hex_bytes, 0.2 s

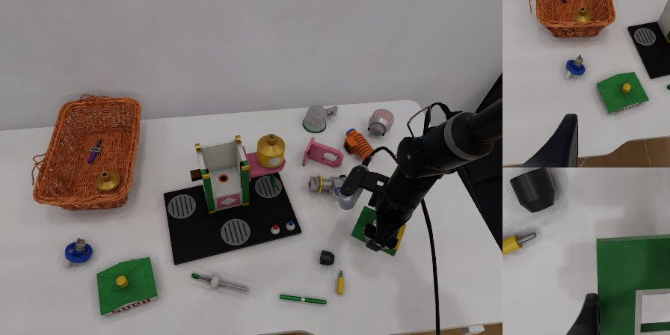R 245 614 319, -1 100 0, 50 0 86, 71. L -295 338 51, 1 63 77, 100 -2 1, 100. Camera 695, 0 80 60, 100 0 0

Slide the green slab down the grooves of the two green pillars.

8107ED7F4816817870B3084A8378077A57F2802000
